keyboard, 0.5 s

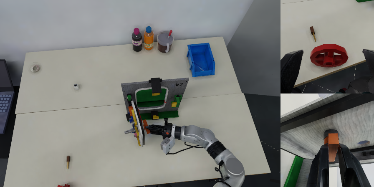R 16 833 248, -96 20 19, -12 -92 38, 11. L -343 925 3, 24 39 89, 97 -2 -25, 81. Camera 1017, -2 90 44, 100 2 0

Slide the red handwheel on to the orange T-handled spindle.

R> x11 L> a5 f15 s4 k2 j1
